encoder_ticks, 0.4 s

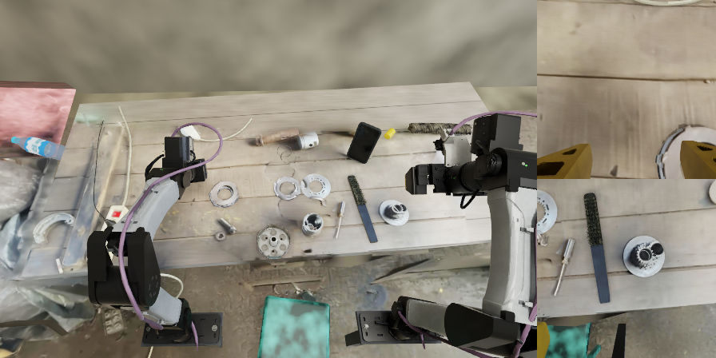R joints -12 76 97 -84 -5 -11, 270 -332 312, 46 0 -89, 0 -100 0, 94. L joints -2 92 65 -21 -7 -8, 431 293 148, 65 9 -75, 14 -99 1, 49. Camera -83 47 898, 53 1 -85, -1 -100 -1
1911,2917,3152,1092,1987,1926,94,2022,3100,2782,1804,1972,1958,49

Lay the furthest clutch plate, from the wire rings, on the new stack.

1911,2917,3152,1092,1987,1926,94,2022,3099,2785,1796,1972,1959,50
